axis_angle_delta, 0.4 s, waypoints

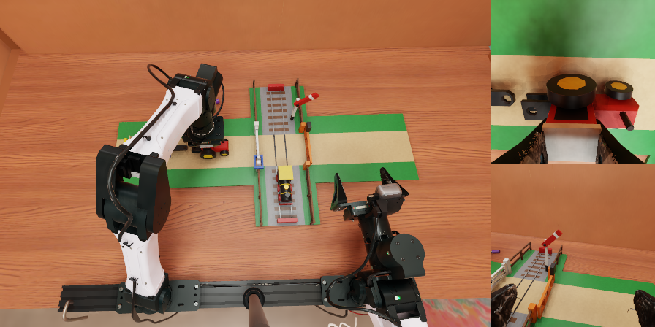R 245 -226 183, 99 9 -5, 9 -99 5, 96. L 389 134 64, -2 1 -100, 2 -100 -1, 37. Camera 61 35 795, 34 -1 -94, -3 -100 0

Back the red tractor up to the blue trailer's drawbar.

right position: 0.0 0.0 0.0; rotation: 0.89 -0.45 0.00 0.1
left position: 0.3 0.0 0.3; rotation: -0.71 -0.66 -0.26 0.8; gripper: 2.6
